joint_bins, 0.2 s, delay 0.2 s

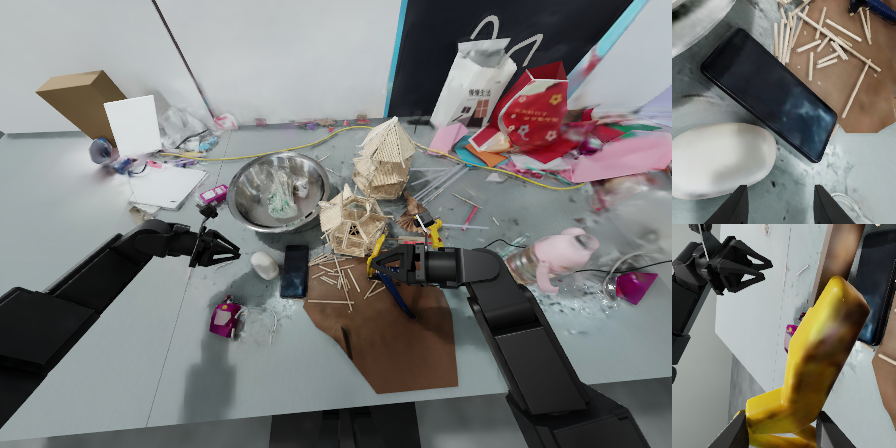R joints 13 17 12 -123 -77 -15 68, 355 -54 244, 18 90 -39, 13 -42 -90, 30. L joints 8 -47 -23 70 77 -61 -59, 424 292 138, 2 -78 -63, -72 -45 53, 29. Torso joints 0. Base. Camera 217 25 650, 49 1 -87, 0 -100 -1

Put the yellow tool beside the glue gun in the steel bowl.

122 128 139 134 128 139 130 58 122 128 126 138 145 134 129 79 128 128 128 128
